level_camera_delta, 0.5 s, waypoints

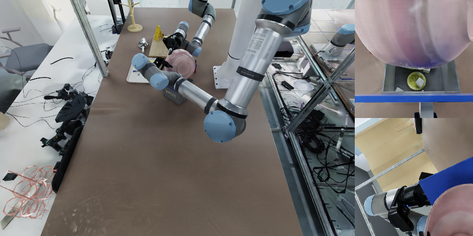R -44 692 988, -28 4 -96, 50 86 -11, 5. L -82 812 839, 32 87 38, 77 -1 -63, 15. Camera 1005, 0 81 58, 100 0 0

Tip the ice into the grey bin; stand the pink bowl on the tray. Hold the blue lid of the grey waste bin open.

R499502505499502499495 L500500500500500500485
